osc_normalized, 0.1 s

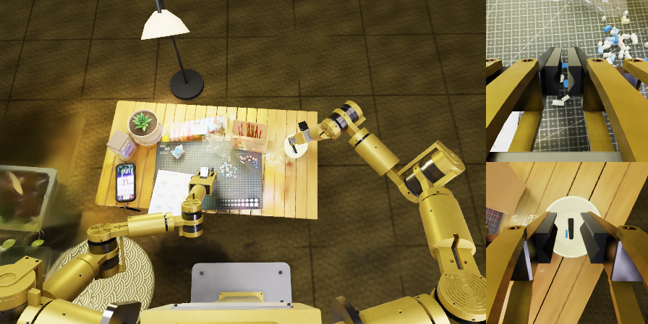R 612 -230 126, 32 12 -94, 34 -94 0, 25. L 519 122 24, 57 -5 -82, -8 -100 0, 6. Camera 71 -33 1379, 34 1 -94, -1 -100 -2

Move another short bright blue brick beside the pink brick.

[0.000, 0.000, 0.000, 0.000, 0.000, 0.000, 0.44, 0.003, -0.001, 0.004, 0.002, -0.004, 0.001, 0.93]
